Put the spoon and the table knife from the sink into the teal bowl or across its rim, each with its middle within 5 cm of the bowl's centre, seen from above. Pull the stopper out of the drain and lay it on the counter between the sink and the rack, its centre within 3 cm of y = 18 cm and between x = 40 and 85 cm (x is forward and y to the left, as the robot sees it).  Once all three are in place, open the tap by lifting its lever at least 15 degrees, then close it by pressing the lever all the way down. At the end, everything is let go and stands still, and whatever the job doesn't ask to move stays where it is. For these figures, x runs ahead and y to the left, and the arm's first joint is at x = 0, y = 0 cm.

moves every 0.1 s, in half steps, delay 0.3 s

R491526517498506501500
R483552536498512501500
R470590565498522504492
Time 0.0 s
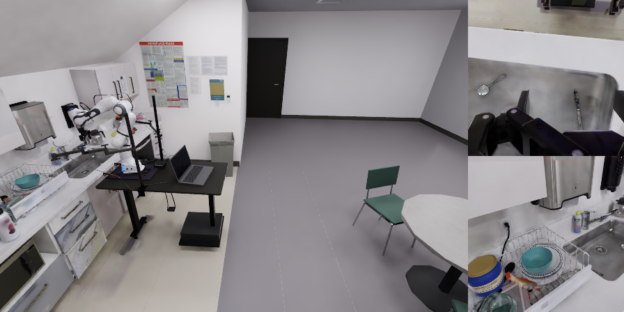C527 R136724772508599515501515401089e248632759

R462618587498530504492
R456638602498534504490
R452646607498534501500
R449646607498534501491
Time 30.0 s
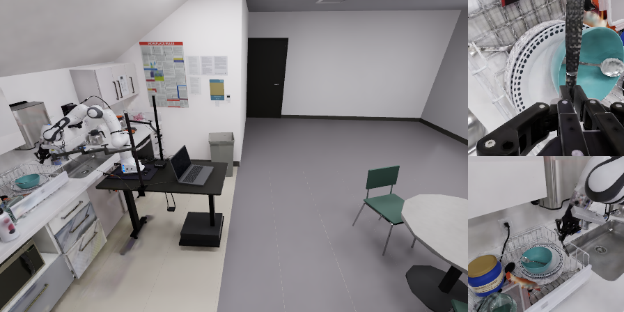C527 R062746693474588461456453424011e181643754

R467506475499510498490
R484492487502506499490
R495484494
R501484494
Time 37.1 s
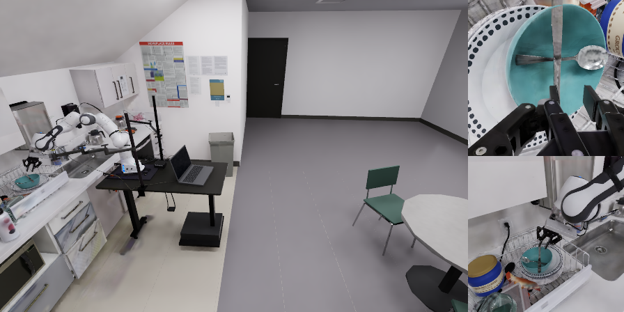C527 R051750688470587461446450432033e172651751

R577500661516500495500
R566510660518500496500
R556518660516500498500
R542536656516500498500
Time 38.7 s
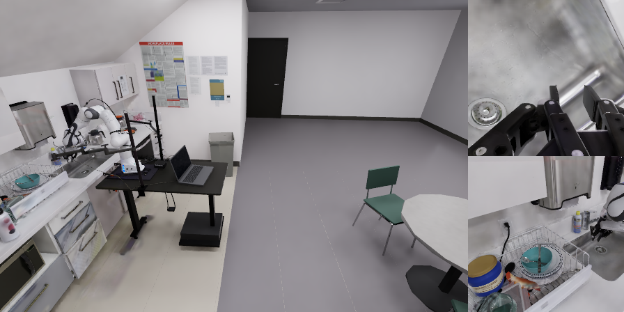C527 R071785775478597492433479429033e173649769

R439628633521496501500
R440628637521496501500
R443626640521496501500
R444624642520496499500
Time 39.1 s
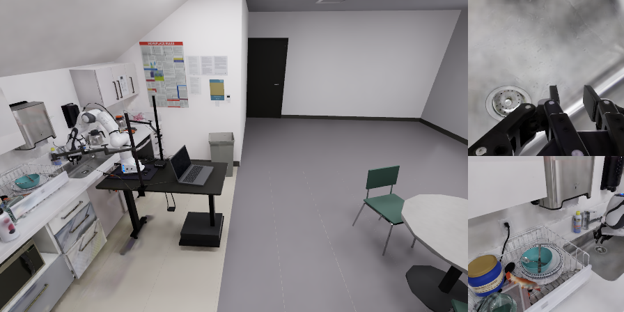C527 R068799791480598499431485429033e164659773

R444622644520496499500
R443624637521494501500
R444626629520494499500
R445618595517492502500
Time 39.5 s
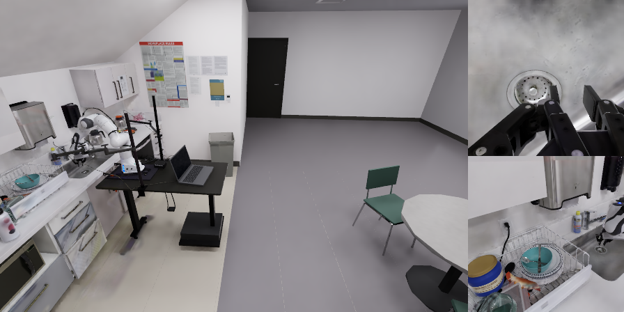C527 R066817813483598508428493431033e155675778

R445608566512490503500
R450576537510488503500
R456548522508488504500
R461524515507488502500
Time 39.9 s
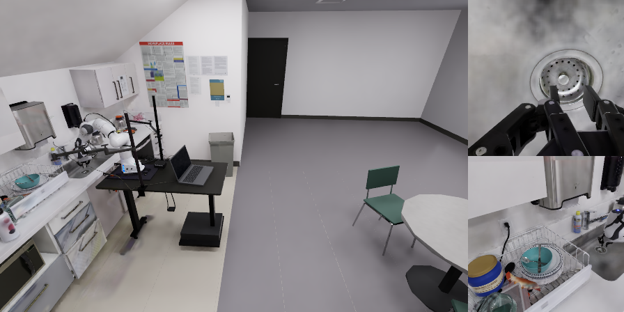C527 R063832826484598513427497432033e150689782

R467512513507490502500
R474508513507490502500
R479510512506490501500
R485512510506492501500
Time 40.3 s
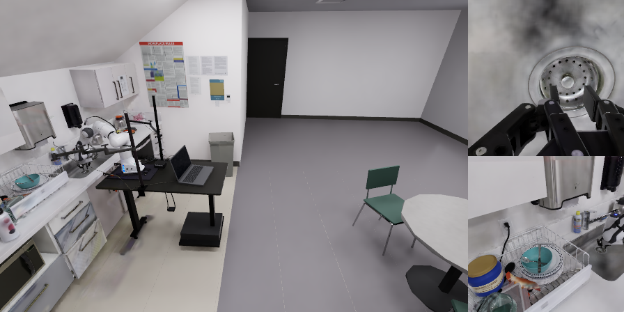C527 R060835827483598514427497431033e148695783

R488512507503494500500
R491508505
R494502502
hold
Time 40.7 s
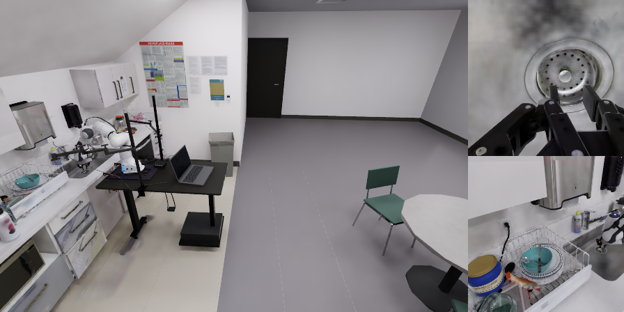C527 R059836828482597515430498429033e148697783

R503496500
R504496499
R506496498
R506496498
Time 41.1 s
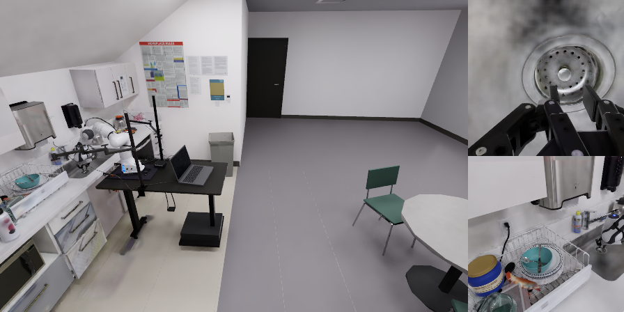C527 R057837828481597515430498428033e148699783

R506496498
R506496498
R505496496
R505496496
R505496496
R503496498
R503496498
R503496498
R503496498
R503498498
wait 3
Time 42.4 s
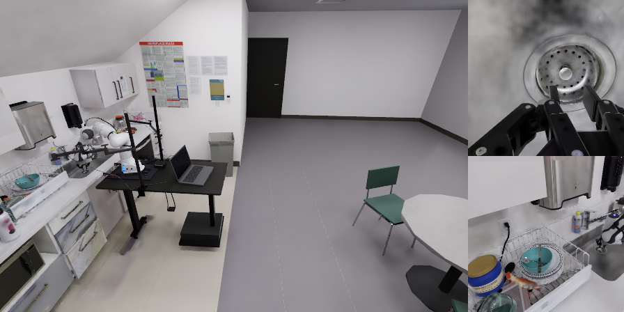C527 R058837829482597515430498428033e148698783

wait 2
R493520501494498505500
R490540503486498508500
R488548507486498508500
R487554516489500509500
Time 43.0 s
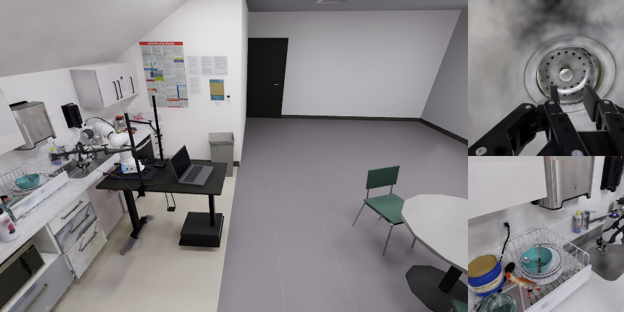C527 R058837828482597514430498428033e148698785

R484556515496500508500
R481556508501500507500
R480554503501500507500
R481552502502500506500
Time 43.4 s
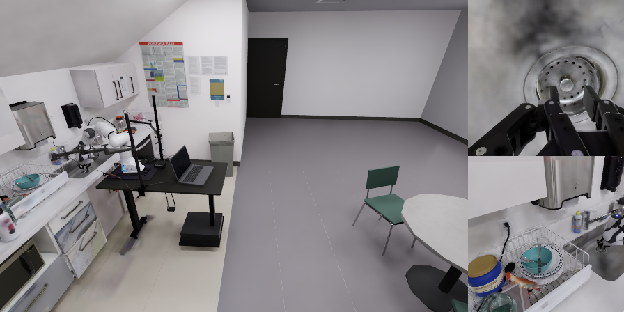C527 R060841828481598507431492428033e150700789

R481540508503500508500
R480530511503500508500
R479522512503500508500
R479518512503500508500
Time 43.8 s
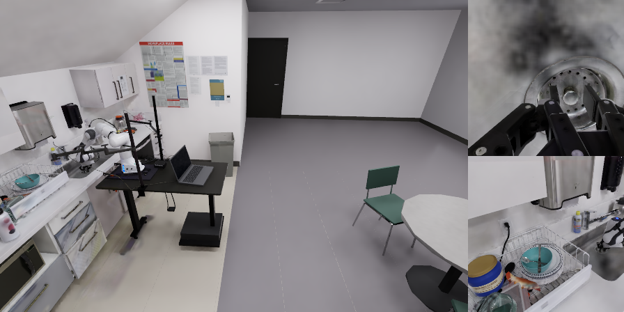C527 R060846827481598506431491428033e150704790

R480516511503500508500
R482518509502500506500
R485518510
R488514507
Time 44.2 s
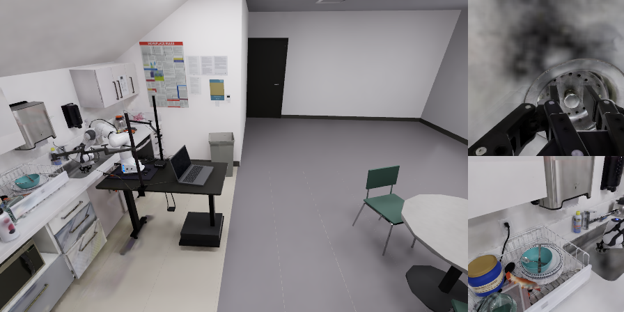C527 R060847827480598507431491428033e149706790

R492508506
R494502502
hold
R499494498
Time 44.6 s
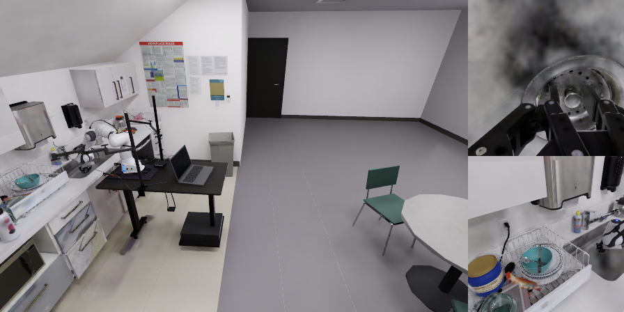C527 R058849829478597508431490428033e149709790

R503496498
R505496496
R505498496
R505498496
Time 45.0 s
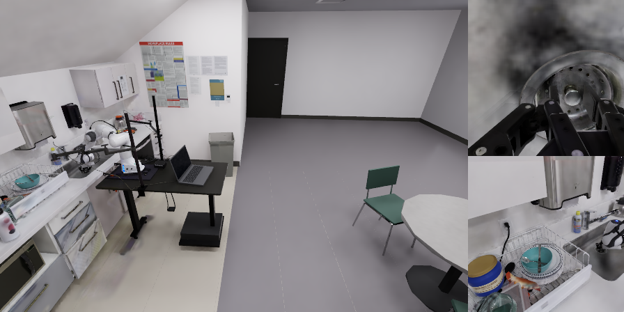C527 R057849829477597508431490428033e149710790

R505498496
R505498496
R505498496
R505498496
R505498496
R505498496
R506498498
R506496498
R504496499
R503496500
R503496500
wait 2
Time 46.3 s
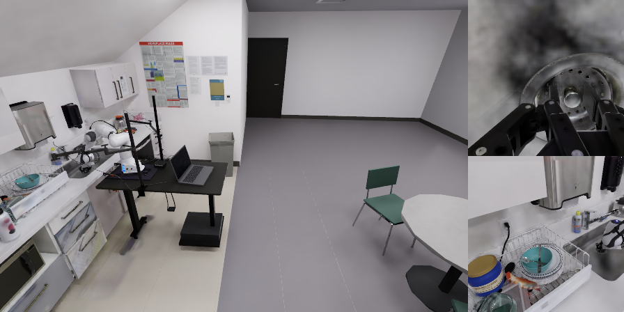C527 R058849829478597507431490428033e149709790

hold
hold
hold
hold
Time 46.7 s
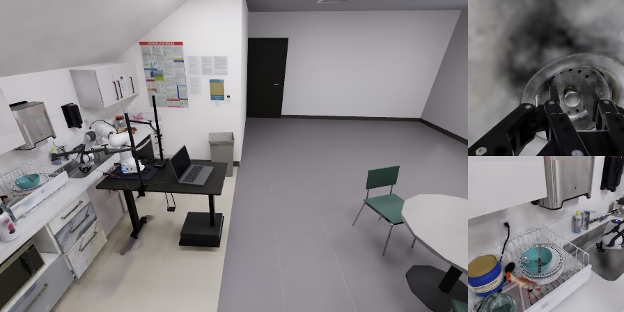C527 R058849828478597507431490428033e149709790

R498500501501500502467
R498500501501500502467
R498500501501500502471
R498500501501500502481
R500500503501500502484
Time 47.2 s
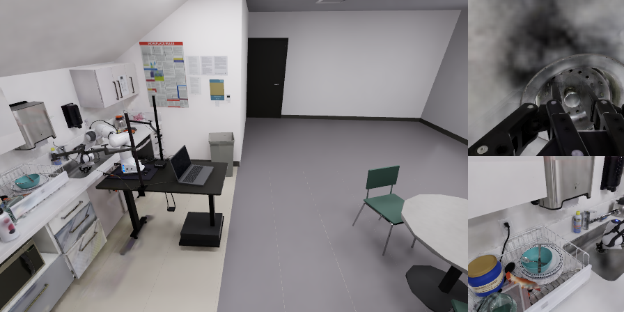C527 R058849828478597507431490428019e149709790

R498500504501500502484
R498500504501500502484
R498500504
hold
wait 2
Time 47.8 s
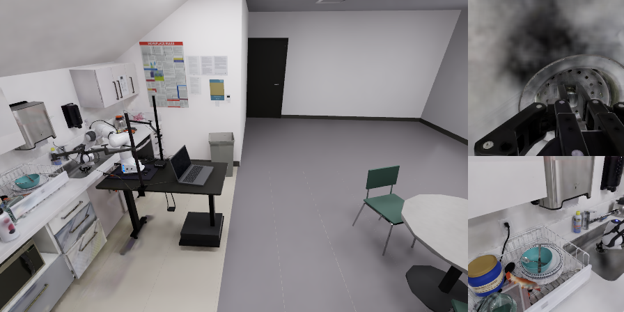C527 R058849828478597507431490428016e149709790

R500484500
R503466500
R506438495
R509414493
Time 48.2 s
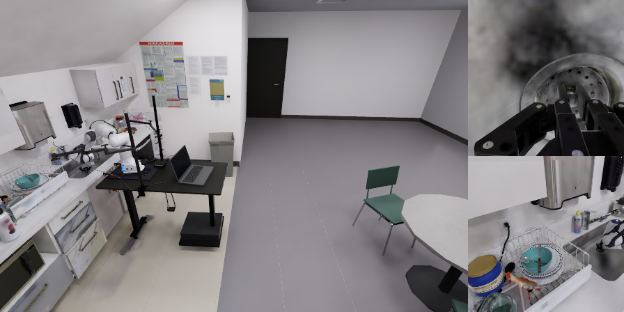C527 R058848829477597508431490428016e149707790

R515398478496500498490
R520388461492498496490
R528382426485496494490
R532378395478494495490
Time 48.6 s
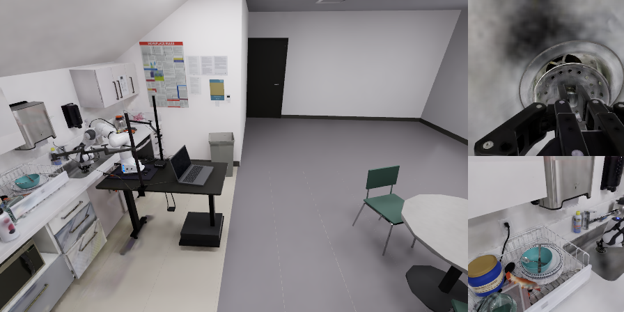C527 R057838829476597508431489428016e150699790

R537374373474492493490
R540372366471492492490
R541376362471492492490
R537382361471492492490
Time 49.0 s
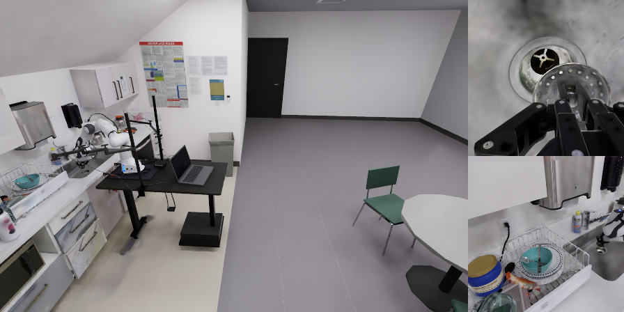C527 R058822816476597500433483428016e154683788

R532394354472492494490
R526406349472492494490
R518422345472492494490
R511432343472492494490
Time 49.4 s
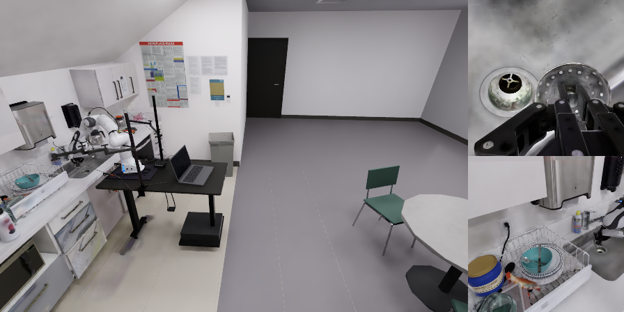C527 R060806796477596486435475428016e160669785

R504442341473492496490
R500448342473492496490
R497458342473492496490
R494464341473492496490
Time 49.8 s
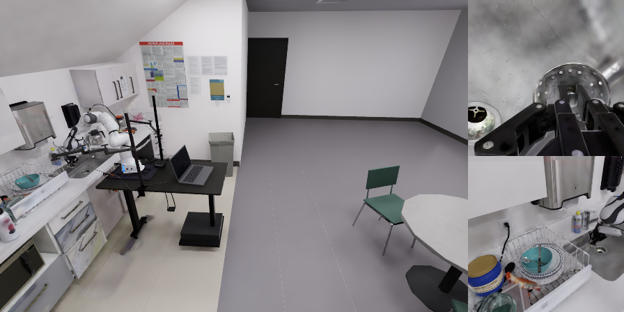C527 R061797771479594473437466430016e163662782

R492476345473494496490
R489488348476494496490
R486498373479496496490
R484508396482498496490
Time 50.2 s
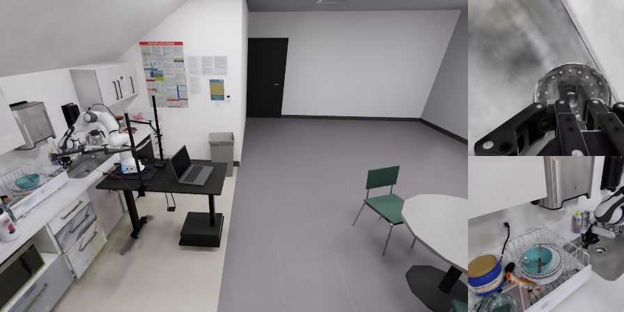C527 R061792750481591462440459431016e163661779

R479508438488500497490
R474504467492502499490
R472500487493504501490
R471498492494504499490
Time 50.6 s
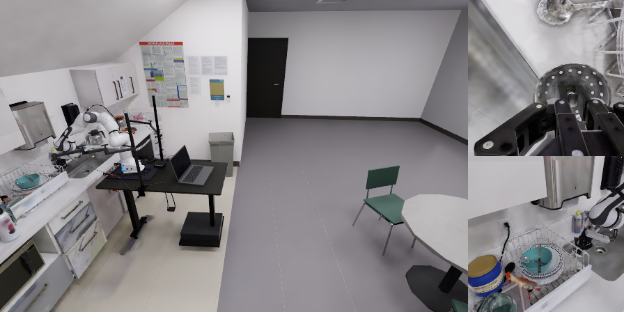C527 R062793733484588455442455432016e162662777

R471496492494504499490
R473496491494502499490
R478498492
R488500492
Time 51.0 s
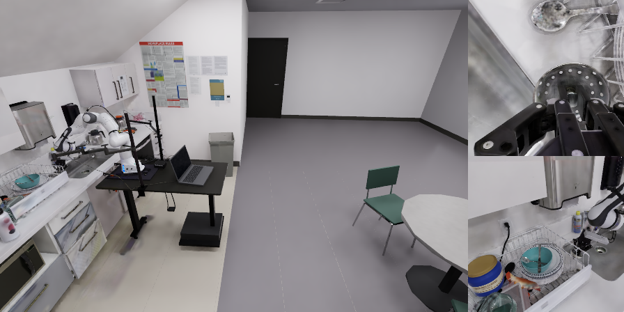C527 R061793733484588455441455433016e161663777

R495500494
hold
hold
R504498502
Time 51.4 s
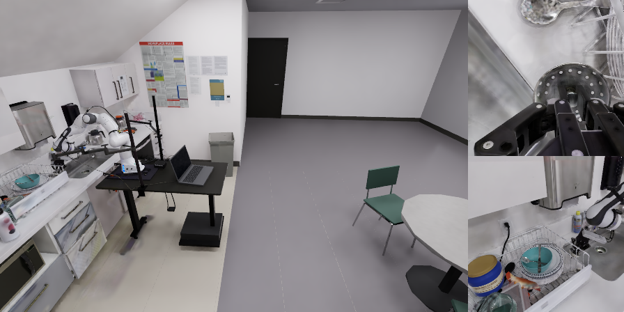C527 R058793732484587453441453434016e160665777

R505498503
R505498503
R504498505
R504498502
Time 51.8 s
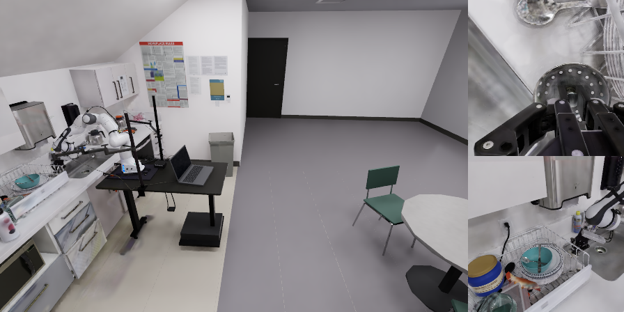C527 R058793731484586452440453435016e160665777

R504498502
R504498502
R504500502
R504500502
R504500502
R504500502
R504498502
R504498502
R504498502
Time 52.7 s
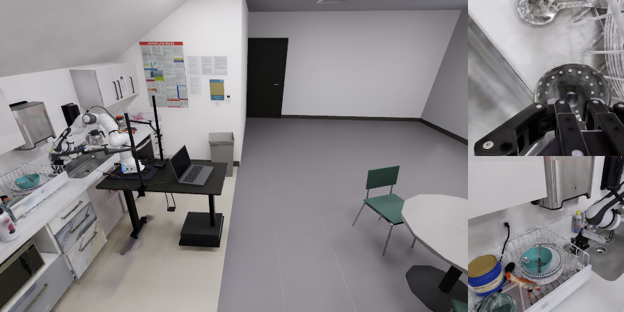C527 R058793732484587452441453434016e159666778

R501514492
R498530481
R495538478
R491544476
R488548479
R485548484
R483538491501504504490
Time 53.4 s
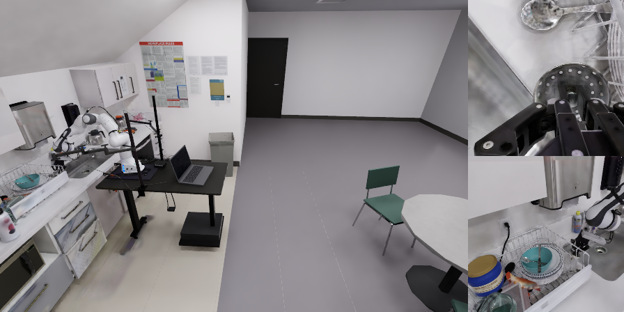C527 R060795730486587452440454434016e159666777

R479528496502504506490
R478520497502502506490
R478514497502502506490
R479514496
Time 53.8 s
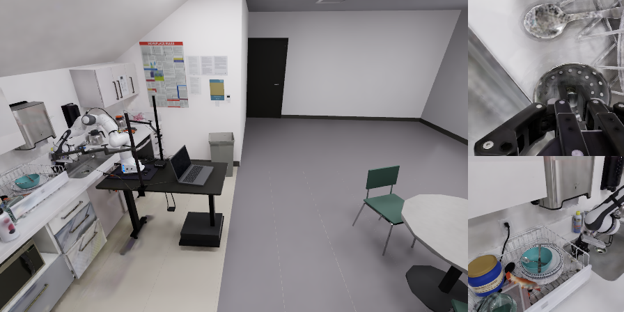C527 R061799728486587452440454434016e158668777

R479514496
R481514495501502504517
R485512497500500503517
R488508502501500502517
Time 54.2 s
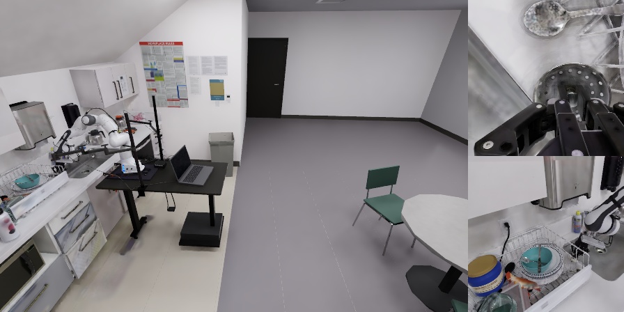C527 R060800728485587453440454434016e157669777

R492504503500500500509
R498502504
hold
R503498500
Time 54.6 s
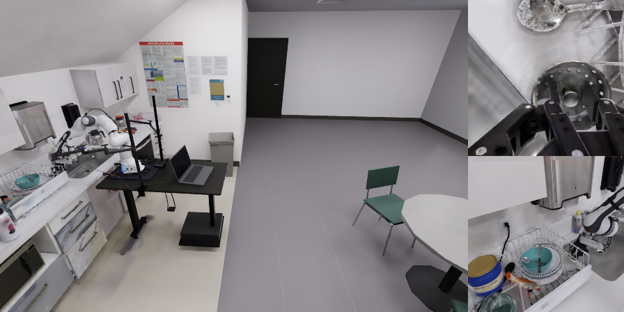C527 R058801728484587453440453435033e156671776

R504498499
R504498499
R504498499
R504498499
R504498499
R504498499
R504498499
R504498499
R504498499
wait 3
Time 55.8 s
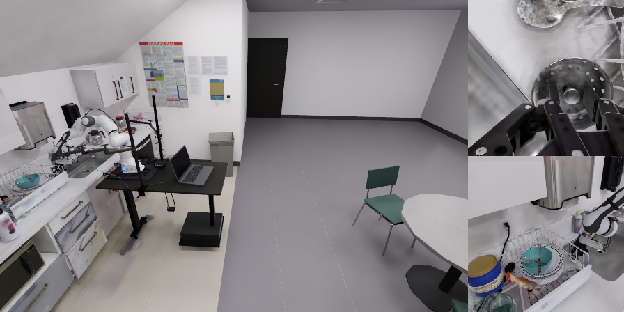C527 R058802728484587453440453435033e156671776

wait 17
R504472518
R507444535
R507416576501512504500
R505396609501524507500
